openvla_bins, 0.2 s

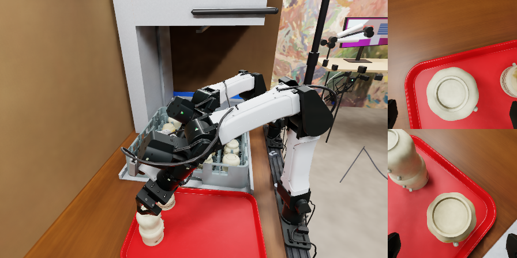R -82 119 728, -49 87 6, -58 -37 72, 88. L -115 184 588, -54 63 55, 34 -44 83, 94. Camera 624, -2 -87 -49

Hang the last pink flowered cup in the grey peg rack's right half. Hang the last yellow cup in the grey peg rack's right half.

128 129 127 128 128 128 241 127 129 127 128 128 128 255
